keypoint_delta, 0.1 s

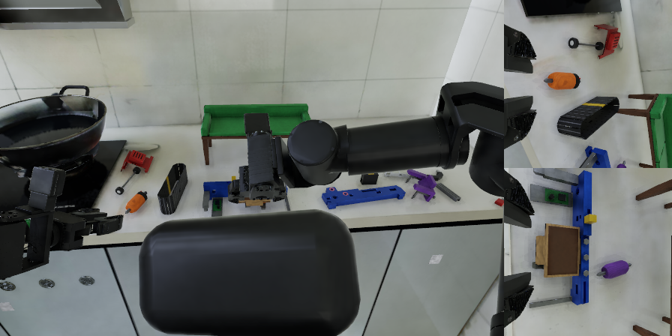R 9 485 597, -4 80 60, 100 0 6, 55. L -337 503 549, 24 50 83, 96 3 -29, 28. Camera 562, 0 55 83, 100 0 0

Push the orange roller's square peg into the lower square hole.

R500500500495500499504500500 L498505508505500498496499502
